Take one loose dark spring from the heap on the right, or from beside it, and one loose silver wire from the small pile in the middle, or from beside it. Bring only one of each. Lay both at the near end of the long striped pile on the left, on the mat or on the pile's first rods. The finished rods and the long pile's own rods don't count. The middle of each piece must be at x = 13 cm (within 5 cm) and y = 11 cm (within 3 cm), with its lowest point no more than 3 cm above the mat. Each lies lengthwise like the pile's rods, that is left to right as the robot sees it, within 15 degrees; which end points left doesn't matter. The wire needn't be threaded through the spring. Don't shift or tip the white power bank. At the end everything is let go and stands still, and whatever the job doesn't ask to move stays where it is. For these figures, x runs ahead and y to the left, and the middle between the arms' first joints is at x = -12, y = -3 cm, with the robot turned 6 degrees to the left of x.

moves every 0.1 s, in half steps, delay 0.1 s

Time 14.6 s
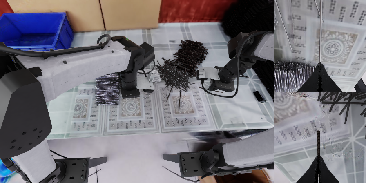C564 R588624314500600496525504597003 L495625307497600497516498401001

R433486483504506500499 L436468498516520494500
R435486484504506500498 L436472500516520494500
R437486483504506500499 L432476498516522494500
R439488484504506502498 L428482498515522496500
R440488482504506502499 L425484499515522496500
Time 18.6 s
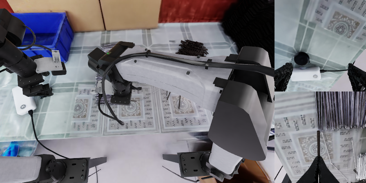C564 R490621301497600503509498600003 L420603310499600503542503409093

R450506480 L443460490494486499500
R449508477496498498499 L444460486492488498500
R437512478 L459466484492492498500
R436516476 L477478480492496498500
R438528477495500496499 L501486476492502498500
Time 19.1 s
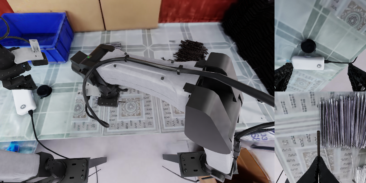C564 R478622300496600503507497600003 L408598312499600503553503415093

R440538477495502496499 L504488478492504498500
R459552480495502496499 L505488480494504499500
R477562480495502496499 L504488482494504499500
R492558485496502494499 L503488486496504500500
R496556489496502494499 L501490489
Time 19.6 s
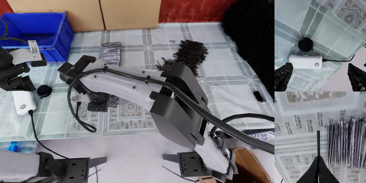C564 R470630297498600501507499600003 L408598310500600500553500415093

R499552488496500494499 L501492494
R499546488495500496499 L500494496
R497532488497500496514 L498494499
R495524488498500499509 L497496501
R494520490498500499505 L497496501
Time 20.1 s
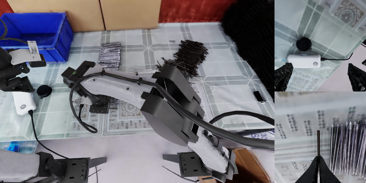C564 R470635297501600500507500600009 L408597309500600498552498414093

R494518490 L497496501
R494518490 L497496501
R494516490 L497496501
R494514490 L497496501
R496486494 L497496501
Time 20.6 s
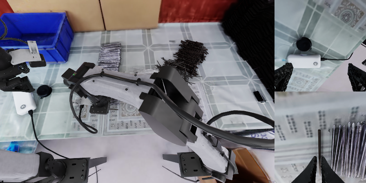C564 R470637296502600499507500600010 L408597309500600498552498414093

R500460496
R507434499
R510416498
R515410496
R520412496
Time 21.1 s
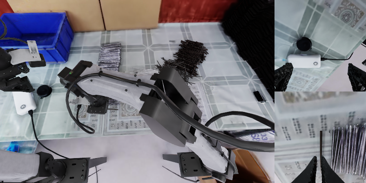C564 R469633296502600499507500600010 L408597309500600499552499414093

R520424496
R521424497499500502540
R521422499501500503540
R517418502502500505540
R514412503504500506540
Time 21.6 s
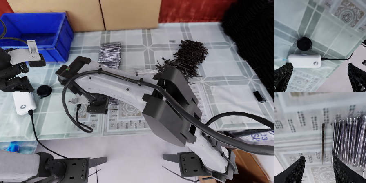C564 R471630295505600498507502600053 L408597309500600499552499414093

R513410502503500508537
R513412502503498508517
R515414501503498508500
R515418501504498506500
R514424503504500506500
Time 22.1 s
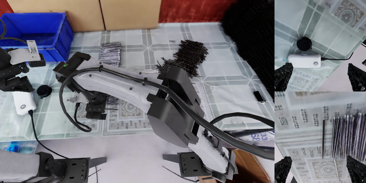C564 R471626295505600497507502600093 L408597309500600499552499414093

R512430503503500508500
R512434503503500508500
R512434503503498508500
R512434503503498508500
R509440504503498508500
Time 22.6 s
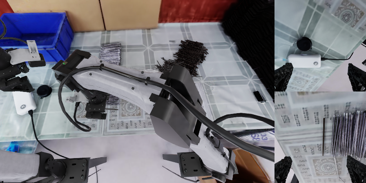C564 R472623294505600498507502600093 L408597309500600499552499414093

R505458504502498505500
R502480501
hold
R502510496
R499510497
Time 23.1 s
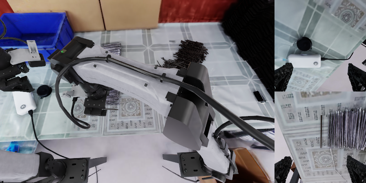C564 R473615295501600499507501600093 L408597309500600499552499414093

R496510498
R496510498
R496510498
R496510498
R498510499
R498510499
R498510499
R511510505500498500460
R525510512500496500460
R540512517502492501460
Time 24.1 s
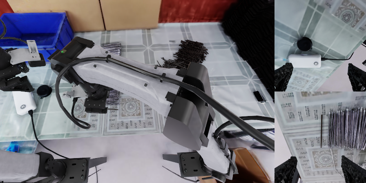C564 R474616295503600498506501600065 L408597309500600499552499414093

R545498526504490506469
R541480531507488512478
R534470535512486517493
R533478532512484517500
R536490531511482514500
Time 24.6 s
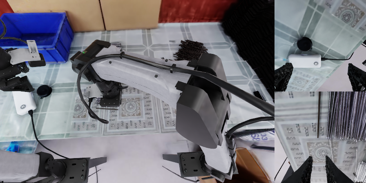C564 R485621298507600496501504600024 L408597309500600499552499414093

R540500533509482513500
R539504534511482514500
R536512535511482514500
R530516535513482515500
R513506528511484514500
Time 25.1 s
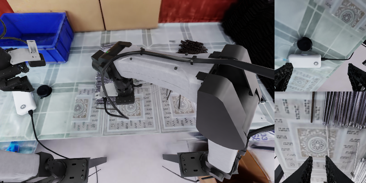C564 R496625302506600496493505600024 L408597309500600499552499414093

R506510525511486514500
R498508523511488514500
R502514519510490512500
R500510518510492512500
R497502516510494512500
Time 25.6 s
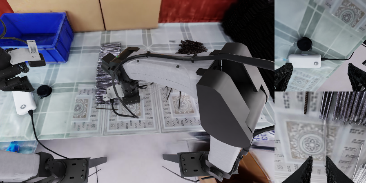C564 R500631304504600497485503599024 L408597309500600499552499414093

R495500515508496511500
R493500514508498511500
R494502513506498510500
R497508510507498508500
R497508510505500507500
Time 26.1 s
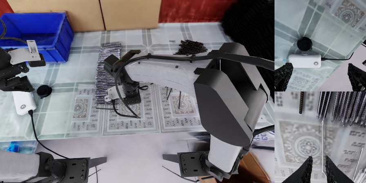C564 R500634305502600499483502599024 L408597309500600499552499414093

R496504507505500507500
R496500509505500507500
R498500508504500506500
R499498506504500506500
R500498504
